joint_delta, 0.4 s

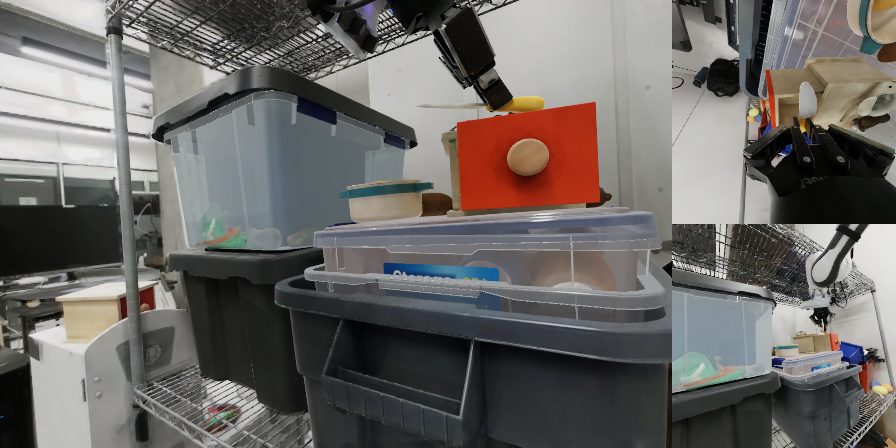R joints -7 5 -1 -107 -29 132 79, 665 -150 382, 34 -41 -85, 91 37 19, 18. Camera 273 -242 260, 77 64 -2, 64 -77 -6

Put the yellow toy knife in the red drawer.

R444573503593742426249483
